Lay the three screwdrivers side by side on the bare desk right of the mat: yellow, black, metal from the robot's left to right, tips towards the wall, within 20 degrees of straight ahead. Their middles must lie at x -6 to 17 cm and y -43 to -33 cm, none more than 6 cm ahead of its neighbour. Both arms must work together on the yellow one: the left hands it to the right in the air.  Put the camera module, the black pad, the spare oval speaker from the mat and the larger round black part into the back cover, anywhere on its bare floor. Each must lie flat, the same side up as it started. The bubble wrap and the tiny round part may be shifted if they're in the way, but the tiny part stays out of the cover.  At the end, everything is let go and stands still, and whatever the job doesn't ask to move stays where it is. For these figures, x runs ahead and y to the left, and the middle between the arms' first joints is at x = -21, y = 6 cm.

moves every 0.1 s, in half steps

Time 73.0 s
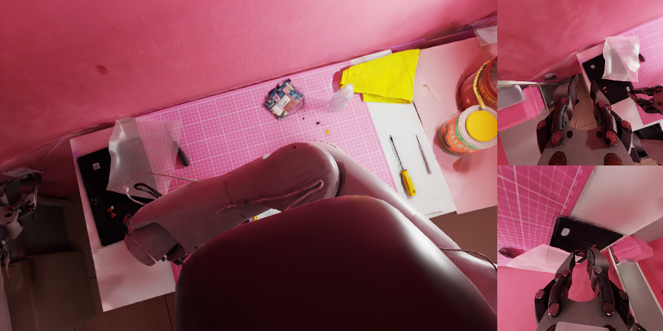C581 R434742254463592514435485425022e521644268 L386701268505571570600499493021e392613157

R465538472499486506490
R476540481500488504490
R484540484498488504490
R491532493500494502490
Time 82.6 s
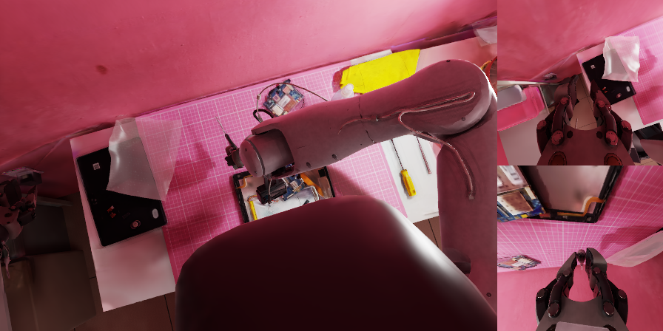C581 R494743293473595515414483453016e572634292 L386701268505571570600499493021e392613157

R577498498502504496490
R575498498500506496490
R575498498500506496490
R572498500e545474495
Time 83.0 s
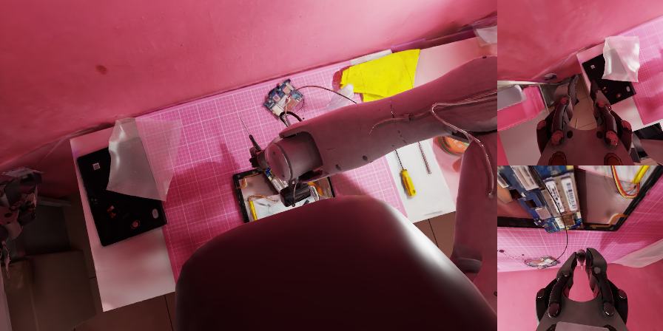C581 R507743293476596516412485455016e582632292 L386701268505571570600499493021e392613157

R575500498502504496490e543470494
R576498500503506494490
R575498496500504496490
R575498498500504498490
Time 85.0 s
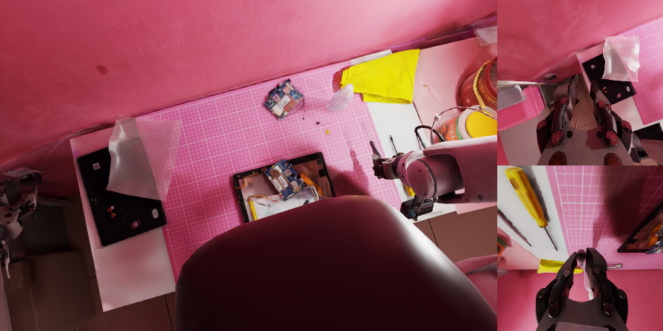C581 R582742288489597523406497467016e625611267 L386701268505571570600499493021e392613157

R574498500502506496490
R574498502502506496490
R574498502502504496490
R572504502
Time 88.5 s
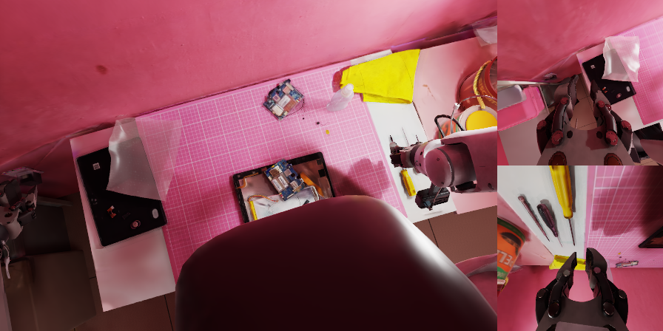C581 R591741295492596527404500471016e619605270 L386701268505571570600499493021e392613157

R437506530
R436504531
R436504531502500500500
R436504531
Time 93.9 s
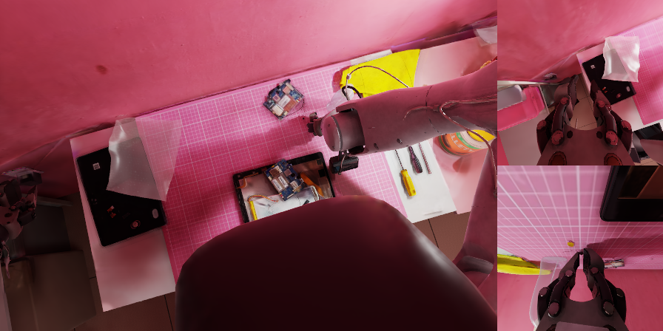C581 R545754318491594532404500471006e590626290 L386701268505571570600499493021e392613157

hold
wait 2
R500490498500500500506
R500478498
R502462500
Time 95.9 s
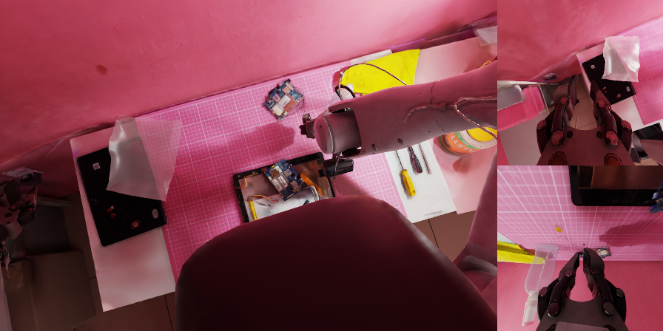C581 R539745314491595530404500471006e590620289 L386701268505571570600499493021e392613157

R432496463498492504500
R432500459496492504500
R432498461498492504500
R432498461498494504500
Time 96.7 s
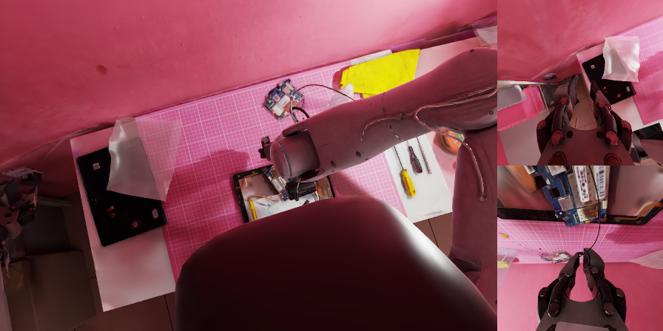C581 R512743298484595525408495462006e575625292 L386701268505571570600499493021e392613157

R432498463498494504500
R432500461498494504500e440502498
R432498463498492504500e436498495
R433496465500492502500
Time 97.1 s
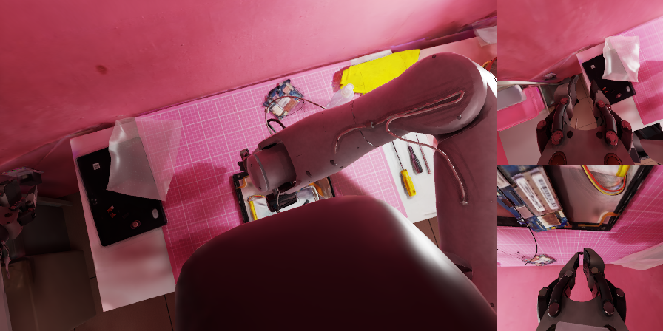C581 R500743291482596523409493458006e564626291 L386701268505571570600499493021e392613157

R431496467500494504500
R432498461498492504500
R434498461498494504500e441502486
R432498459498494504500e439498484
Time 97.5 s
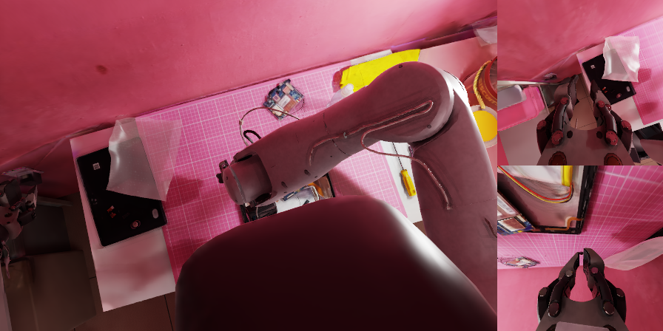C581 R489743284479596520411490456006e556628290 L386701268505571570600499493021e392613157

R434498463500492504500
R431498465500492504500
R434500459498494504500
R432498457498494504500
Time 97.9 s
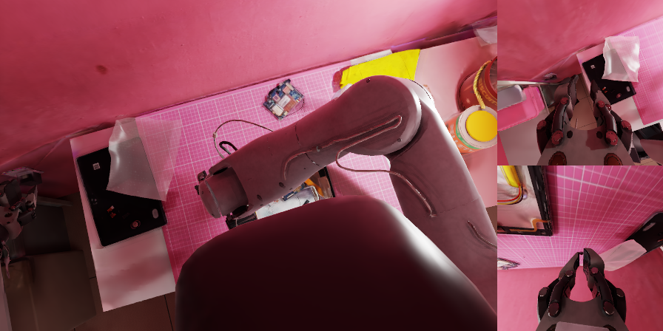C581 R476742277476595519413488452006e546629286 L386701268505571570600499493021e392613157

R434500457498494504500e446504474
R434500457497494506500e447504472
R436498461498492504500
R436498461498492504500
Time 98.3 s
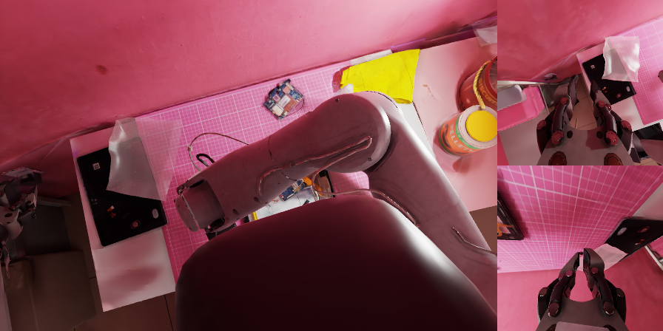C581 R462742269473595516416485448006e535631281 L386701268505571570600499493021e392613157

R432498459500494504500
R432500457498494504500
R432500455495494506500
R434498457497494506500e469532471
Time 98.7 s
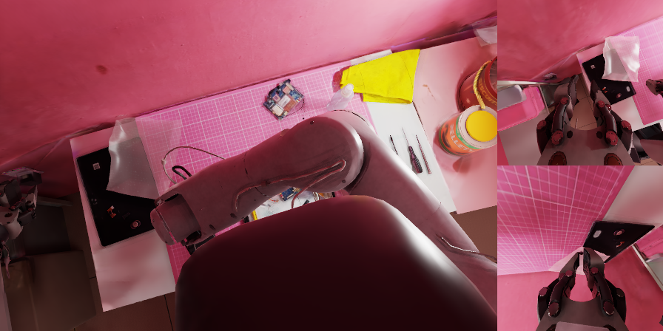C581 R450742261471595513419483445006e527634275 L386701268505571570600499493021e392613157

R438506459498494504500e471538471
R440514459496494504500
R449524468497494506500
R456532477499494506500
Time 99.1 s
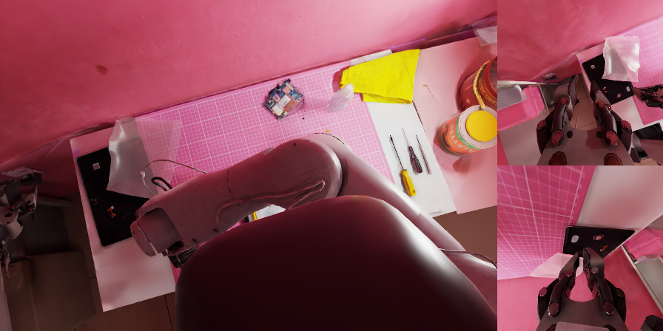C581 R439745256467594511422480441006e522642269 L386701268505571570600499493021e392613157

R471540485498496504500
R480540484496498504500
R487530491
R491522491
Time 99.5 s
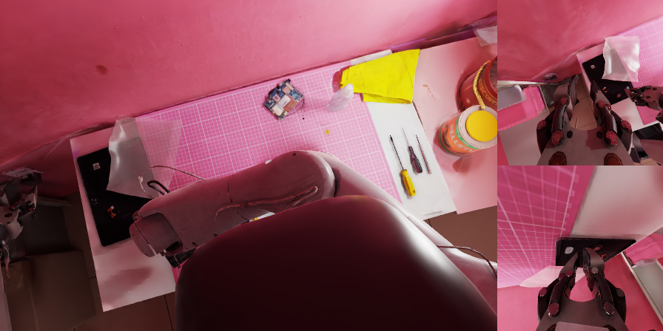C581 R435752254465593510424478439006e522651265 L386701268505571570600499493021e392613157

R494510495498500500514
R497504494498500500511
R496500498498500502506
R496498498
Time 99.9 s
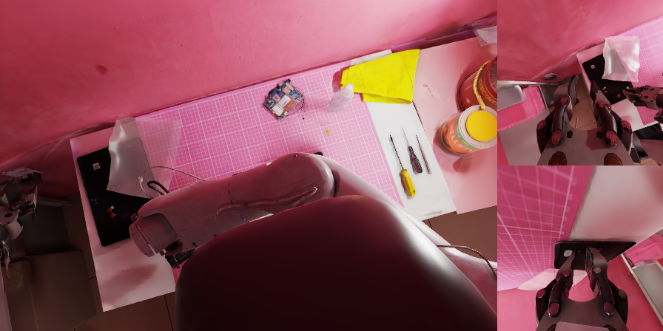C581 R435753254466593509424478439017e522653265 L386701268505571570600499493021e392613157

R502480498
R504462496e516492522
R506446499e521484528
R508442497
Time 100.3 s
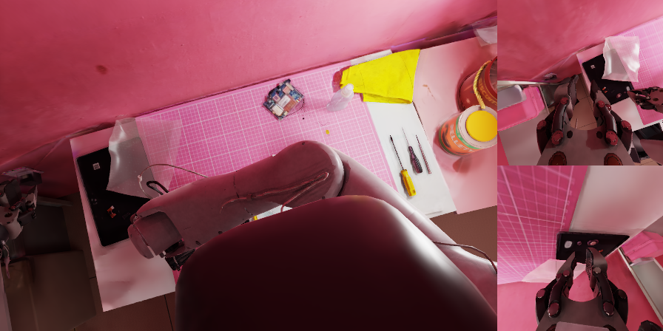C581 R437745253466594509424478439017e525651269 L386701268505571570600499493021e392613157

R508438499
R510440501
R510440501
R508438499e508452521
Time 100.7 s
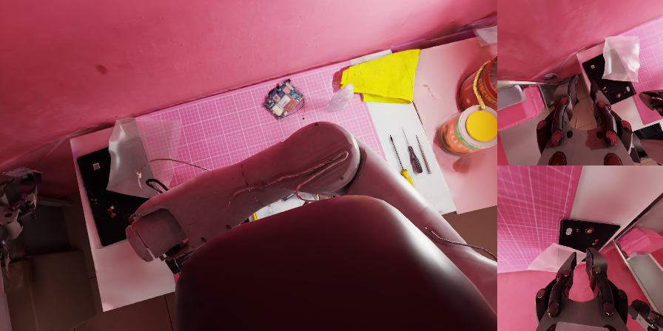C581 R440734252466594508423477440017e528645274 L386701268505571570600499493021e392613157

R502462500e501464510
R497484506
hold
hold
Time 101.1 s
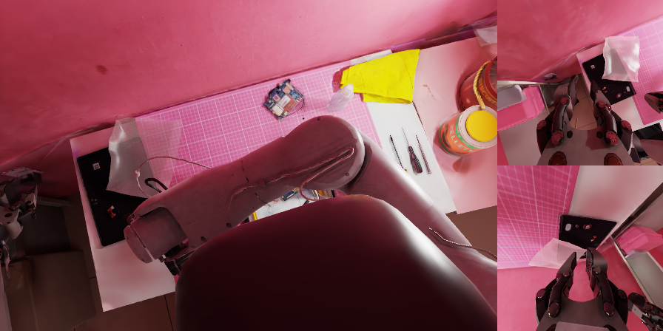C581 R440730252466594508424477440017e528641275 L386701268505571570600499493021e392613157

hold
hold
hold
hold
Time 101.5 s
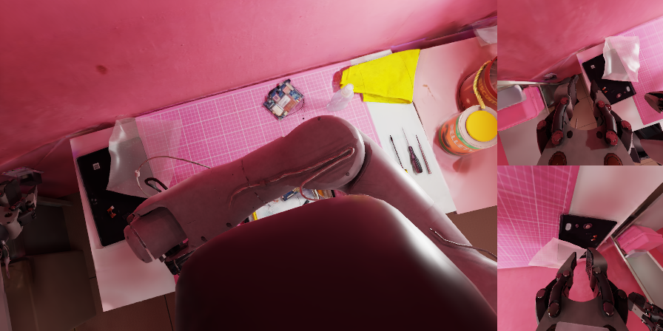C581 R440730252465593508424477440017e528641275 L386701268505571570600499493021e392613157

hold
hold
hold
hold
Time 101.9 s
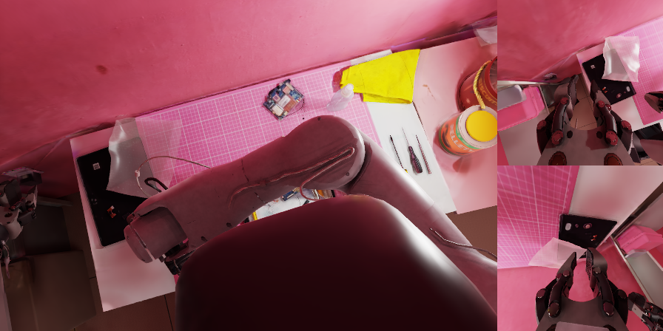C581 R440730253465593508424477440017e528641275 L386701268505571570600499493021e392613157

hold
hold
hold
hold
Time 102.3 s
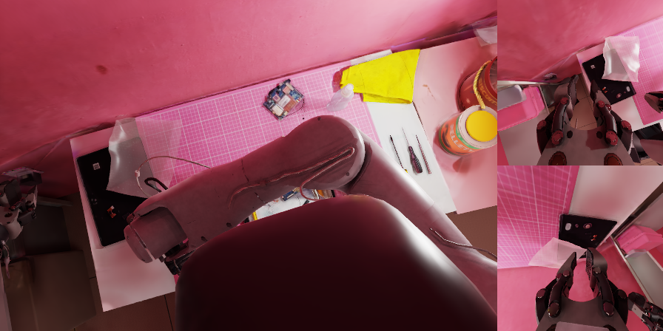C581 R440730253465593508424477440017e528641275 L386701268505571570600499493021e392613157

done
